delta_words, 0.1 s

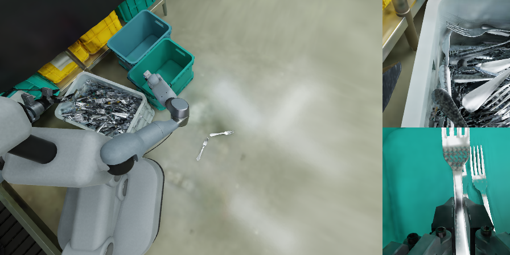R -290 1220 661, -22 89 39, 74 -11 66, 9. L -796 991 494, 24 60 76, 96 -1 -29, 101. Camera 1365, 0 97 25, 100 0 0

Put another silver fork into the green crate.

R right 1 down 53 away 4 tipnear 4 ccw 5 tipright 6 close 9
